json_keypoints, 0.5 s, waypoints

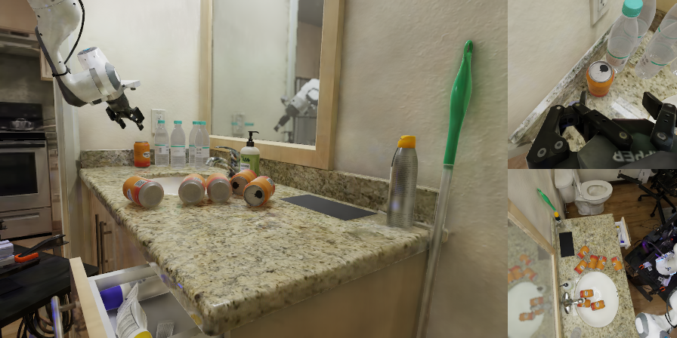R 719 120 175, 65 7 -75, 7 -100 -3, 81. Camera -294 -838 211, 92 38 -15, 38 -92 3
{"arm": {"points": [640.2, 111.4, 265.6, 715.1, 169.9, 176.8, 722.2, 69.6, 173.6]}}

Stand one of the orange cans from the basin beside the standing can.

{"arm": {"points": [619.4, -60.7, 156.7, 691.0, -20.8, 55.5, 670.7, -119.6, 52.6]}}
